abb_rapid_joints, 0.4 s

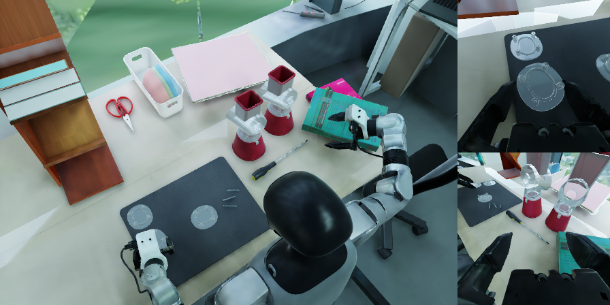R joints -9 -66 -26 36 29 2 86, 267 -341 153, 65 60 -46, 71 -70 9, 84. L joints 4 39 14 -19 -29 47 -20, 289 237 23, 77 -22 -61, -26 -97 2, 74. Camera -103 229 1017, 45 -28 -85, -52 -85 0
T_ROB_R: MoveAbsJ [-9.4,-65.9,-25.6,36.3,28.6,2.0,86.5], vmax, fine, tool0;
T_ROB_R: g_MoveTo 84.2;
T_ROB_L: MoveAbsJ [3.5,38.5,13.6,-19.5,-28.7,47.0,-19.7], vmax, fine, tool0;
T_ROB_L: g_MoveTo 73.9;

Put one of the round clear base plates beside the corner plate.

T_ROB_L: MoveAbsJ [3.8,38.0,12.6,-17.5,-27.0,43.9,-20.0], vmax, fine, tool0;
T_ROB_L: g_MoveTo 84.2;
